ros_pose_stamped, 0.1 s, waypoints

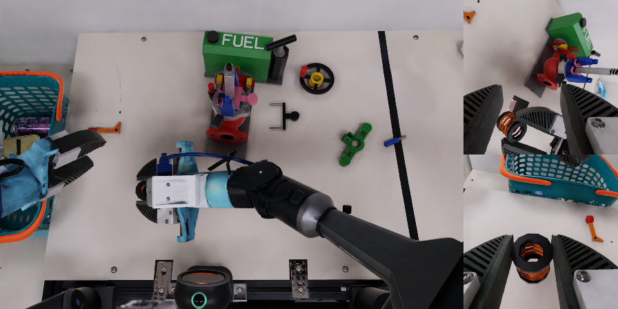R 210 146 131, 7 87 -49, 98 3 19, 36. L 258 219 208, 61 -48 -63, 33 -57 75, 57. Camera 106 -15 709, 28 1 -96, 0 -100 -1
right_pose: {position: {x: 0.2098, y: 0.1462, z: 0.1309}, orientation: {x: -0.567, y: -0.650, z: -0.407, w: 0.302}}
right_gripper: {position: 0.0356}
left_pose: {position: {x: 0.2582, y: 0.2187, z: 0.2081}, orientation: {x: 0.856, y: 0.289, z: 0.232, w: 0.360}}
left_gripper: {position: 0.0571}

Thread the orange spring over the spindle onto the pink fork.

right_pose: {position: {x: 0.2387, y: 0.1075, z: 0.2025}, orientation: {x: -0.645, y: -0.546, z: -0.487, w: 0.221}}
right_gripper: {position: 0.0000}
left_pose: {position: {x: 0.2579, y: 0.2187, z: 0.2075}, orientation: {x: 0.858, y: 0.286, z: 0.231, w: 0.360}}
left_gripper: {position: 0.0582}
